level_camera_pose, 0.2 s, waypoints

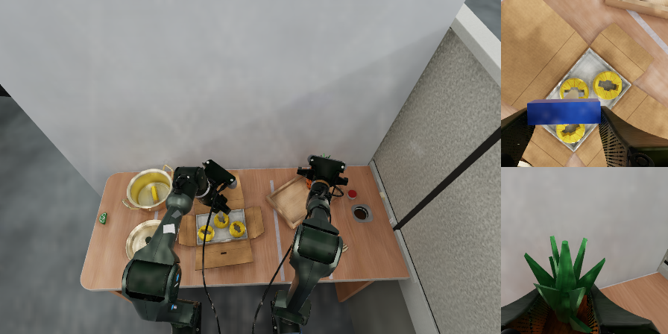R 260 852 584, 26 42 87, 96 0 -28, 29. L -111 825 426, 19 96 19, 76 -2 -65, 56. Camera 1001, 0 83 56, 100 0 0
R565713396526542587596500472029 L472706357519596519576498435056

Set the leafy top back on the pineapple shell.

R565716396526543587596500472004 L472706357519596519576498435040
